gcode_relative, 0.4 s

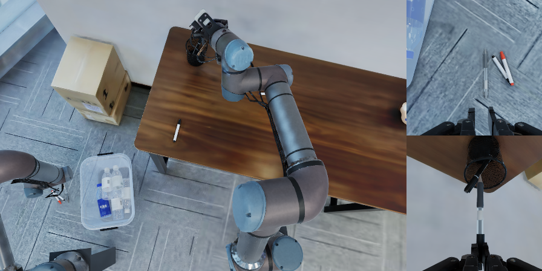R 816 -187 994, 82 24 -52, -28 96 0, 8. L 465 664 179, -5 -1 -100, -28 96 0, 20. Camera 138 -74 1854, 28 -8 -96, -10 -99 5

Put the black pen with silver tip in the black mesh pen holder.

T1 G91 G1 X0.0 Y0.0 Z0.0 A0.0 B0.0 C0.0 S0.0
T2 G91 G1 X-1.9 Y4.5 Z-20.5 A0.0 B0.3 C0.0 S19.7
